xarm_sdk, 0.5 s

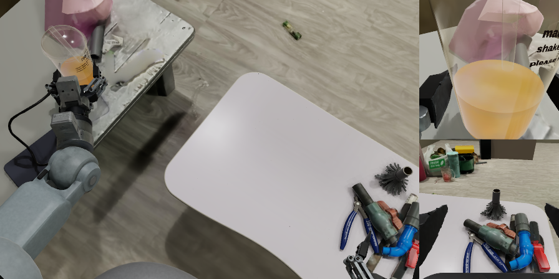R 424 -201 138, 96 16 -24, 16 -99 -1, 92. L 399 589 53, 71 68 -18, 70 -72 0, 80. Camera 134 11 930, 31 22 -93, 58 -82 0
right.set_servo_cartesian([423.8, -201.3, 137.6, -178.3, -76.4, 7.7])
right.set_gripper_position(850)
left.set_servo_cartesian([399.0, 589.3, 53.3, -179.5, -79.5, 43.5])
left.set_gripper_position(741)

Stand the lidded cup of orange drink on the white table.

left.set_servo_cartesian([412.5, 553.6, 88.7, -178.2, -79.7, 38.5])
left.set_gripper_position(708)
